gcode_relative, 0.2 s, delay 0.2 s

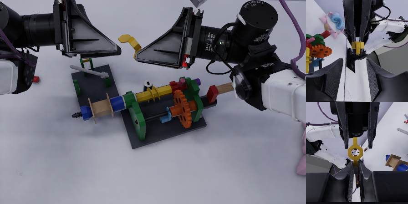R 339 1 259, 17 99 1, 51 -8 -86, 6. L 356 58 258, 3 -99 11, -50 8 86, 42. Camera 3 12 706, 47 -5 -88, -1 -100 5

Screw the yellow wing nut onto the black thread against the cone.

T1 G91 G1 X0.8 Y-0.1 Z-1.0 A-0.3 B0.8 C-0.5 S0.0
T2 G91 G1 X0.1 Y0.3 Z-0.1 A0.0 B0.2 C-0.1 S42.0
